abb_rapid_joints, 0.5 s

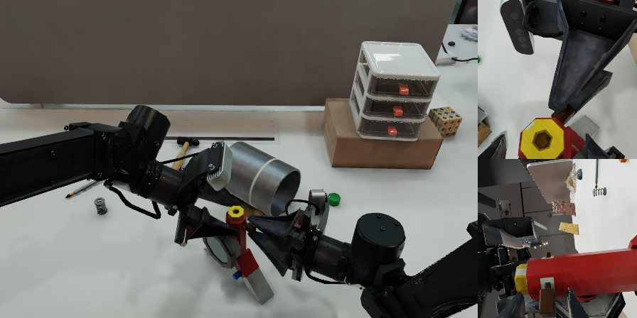R joints 24 109 37 72 -40 88, 359 -24 135, 44 90 -1, 1 -1 -100, 31. L joints -21 112 89 -37 51 59, 374 14 147, -1 -84 -54, -100 5 -5, 54. Camera -43 1 606, 77 0 -63, 0 -100 0
T_ROB_R: MoveAbsJ [24.4,108.9,37.1,72.4,-40.2,87.8], vmax, fine, tool0;
T_ROB_R: g_MoveTo 31.2;
T_ROB_L: MoveAbsJ [-21.1,112.0,88.5,-36.5,51.5,59.2], vmax, fine, tool0;
T_ROB_L: g_MoveTo 54.0;

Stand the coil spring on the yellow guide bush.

T_ROB_R: MoveAbsJ [23.7,108.4,36.0,72.9,-40.8,87.8], vmax, fine, tool0;
T_ROB_R: g_MoveTo 33.0;
T_ROB_L: MoveAbsJ [-20.6,111.6,90.1,-39.4,53.8,59.9], vmax, fine, tool0;
T_ROB_L: g_MoveTo 54.9;
